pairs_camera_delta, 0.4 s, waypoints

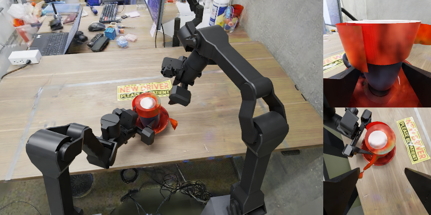R 40 -51 706, -40 52 75, 19 -76 62, 86. L -65 37 811, 58 -47 67, 80 46 -38, 73. Camera 723, 0 -64 -76

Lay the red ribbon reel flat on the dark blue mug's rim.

R: position x=-1 y=+0 z=+0 grip=+1 | L: position x=+0 y=+0 z=+0 rotation rx=+0.0 ry=+0.0 rz=+0.1 grip=-35
